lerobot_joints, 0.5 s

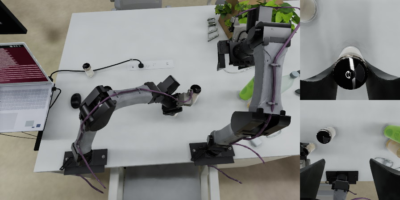R joints -11 86 111 -88 -5 -10, 275 -355 302, 46 0 -89, 0 -100 0, 87. L joints -60 121 89 -26 22 31, 208 -142 41, -8 -61 -79, -99 13 1, 43. Camera -149 -9 853, 47 -1 -88, -6 -100 -2
{"right_j1.pos": -10.8, "right_j2.pos": 86.0, "right_j3.pos": 111.1, "right_j4.pos": -88.1, "right_j5.pos": -4.7, "right_j6.pos": -9.7, "right_grip.pos": 100, "left_j1.pos": -60.1, "left_j2.pos": 121.1, "left_j3.pos": 89.0, "left_j4.pos": -26.2, "left_j5.pos": 22.3, "left_j6.pos": 30.9, "left_grip.pos": 49}

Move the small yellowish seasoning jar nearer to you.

{"right_j1.pos": -10.8, "right_j2.pos": 86.0, "right_j3.pos": 111.1, "right_j4.pos": -88.1, "right_j5.pos": -4.7, "right_j6.pos": -9.7, "right_grip.pos": 100, "left_j1.pos": -60.7, "left_j2.pos": 122.4, "left_j3.pos": 89.4, "left_j4.pos": -25.0, "left_j5.pos": 23.6, "left_j6.pos": 31.3, "left_grip.pos": 0}
